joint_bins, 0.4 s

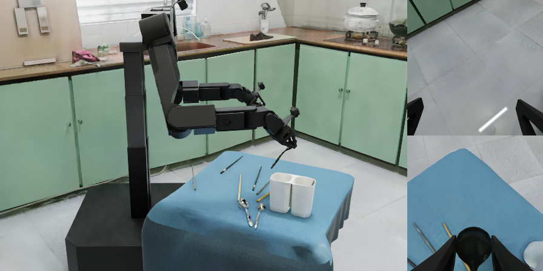R joints -17 34 11 -79 -36 15 49, 624 -332 201, 65 21 -73, 31 -95 0, 35. L joints 6 -8 0 86 0 0 -36, 604 268 159, 82 9 -56, 0 -99 -15, 99. Torso joints 115. Base. Camera 262 -2027 856, 2 94 -34, 100 -2 0

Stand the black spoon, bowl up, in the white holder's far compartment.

130 135 101 128 126 115 98 82 128 128 128 128 128 128 128 252 128 128 128 128
